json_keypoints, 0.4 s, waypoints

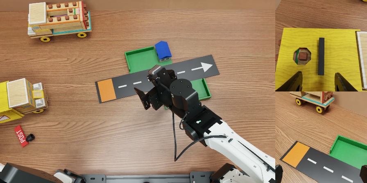R 320 -2 192, 69 59 -43, 65 -76 0, 93. L 240 528 198, 67 19 -72, 27 -96 -1, 40. Camera 31 40 899, 34 -1 -94, -2 -100 0
{"right": {"points": [237.4, -72.8, 243.7, 283.0, 40.8, 192.3, 356.7, -45.4, 192.3]}, "left": {"points": [159.4, 504.7, 284.0, 247.8, 498.9, 197.7, 231.7, 556.6, 198.0]}}

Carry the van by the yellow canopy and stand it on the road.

{"right": {"points": [237.5, -72.8, 243.8, 282.9, 40.9, 192.3, 356.8, -45.5, 192.3]}, "left": {"points": [159.7, 504.0, 281.1, 249.2, 496.3, 196.2, 234.1, 554.0, 195.9]}}
